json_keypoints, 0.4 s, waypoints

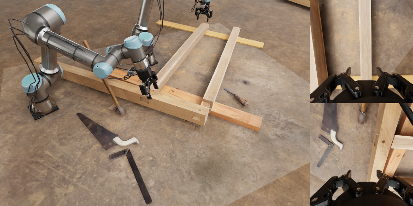R 554 57 241, 33 16 -93, -47 88 -2, 88. L 37 1033 200, 1 1 -100, -92 -38 -1, 88. Camera 1220 -475 1023, -55 45 -71, 63 78 0
{"right": {"points": [513.6, 38.2, 352.3, 578.9, 9.7, 241.8, 528.1, 104.5, 239.6]}, "left": {"points": [36.0, 1032.1, 320.1, -12.6, 1012.3, 199.6, 86.6, 1053.6, 200.7]}}

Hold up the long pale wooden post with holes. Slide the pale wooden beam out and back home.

{"right": {"points": [476.6, 123.7, 296.9, 542.2, 95.1, 186.6, 491.0, 189.8, 184.1]}, "left": {"points": [-19.2, 1100.1, 279.5, -67.8, 1077.7, 159.4, 30.0, 1122.5, 159.6]}}
